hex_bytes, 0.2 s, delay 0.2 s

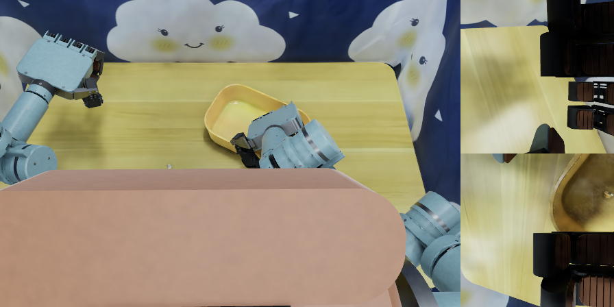R 116 781 370, 36 75 -55, -44 -38 -81, 142, tips -77 -43 123, -124 -202 94, -99 -215 89, -14 -81 61, 5 -92 51. L -292 679 497, -15 99 2, -10 -4 99, 21, tips -72 82 101, -70 109 105, -48 122 106, -12 82 60, 8 91 52. Camera 846, 1 90 44, 100 -1 0

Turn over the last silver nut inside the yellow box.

80A811810800800800001800800800800800800800800800800800800800800800800800800800800800DA9800800800800800800800800800800800800800800800
